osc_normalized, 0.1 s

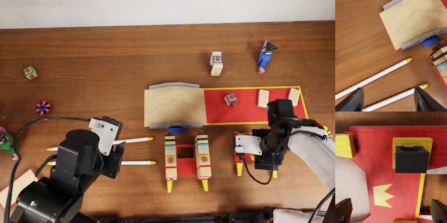R 210 -266 32, -1 0 -100, 100 -9 -2, 76. L 218 161 196, 61 -25 -75, -37 -93 0, 49. Camera 66 30 793, 36 -1 -93, -3 -100 0

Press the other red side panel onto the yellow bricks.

[-0.001, 0.000, -0.017, 0.000, 0.000, 0.000, -0.65, 0.000, 0.000, 0.000, 0.000, 0.000, 0.000, -0.08]
